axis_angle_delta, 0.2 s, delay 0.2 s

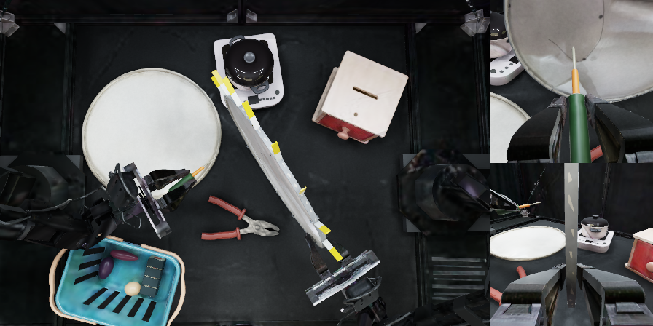R -85 -140 149, 84 52 -15, 53 -85 2, 10. L 27 111 172, 47 -85 -23, -81 -52 28, 15. Camera -2 8 857, 9 -2 -100, -1 -100 1

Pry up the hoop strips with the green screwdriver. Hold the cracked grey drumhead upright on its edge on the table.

right position: -0.2 0.0 0.2; rotation: 0.22 -0.02 0.97 0.5; gripper: 0.0
left position: 4.5 3.4 -3.2; rotation: 0.93 -0.35 -0.08 6.0; gripper: 0.0
